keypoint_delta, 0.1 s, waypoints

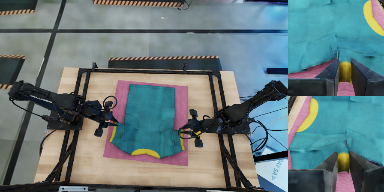R 193 839 205, -76 65 -3, -4 0 100, 12. L -137 841 242, 73 67 -17, -23 1 -97, 12. Camera 1034, 0 90 43, 100 0 0

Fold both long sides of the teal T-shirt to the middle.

R493488499500501514501501491 L506488499504498511499498488
